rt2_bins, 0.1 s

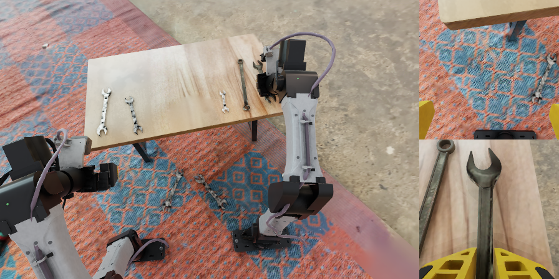R 439 -262 315, 68 5 -74, 7 -100 0, 12. L 187 258 309, 49 -1 -87, -3 -100 -1, 94. Camera -39 -49 876, 46 -2 -89, -9 -100 -2

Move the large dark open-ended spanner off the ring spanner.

0 128 128 128 128 128 129 255 128 128 128 128 128 128 0
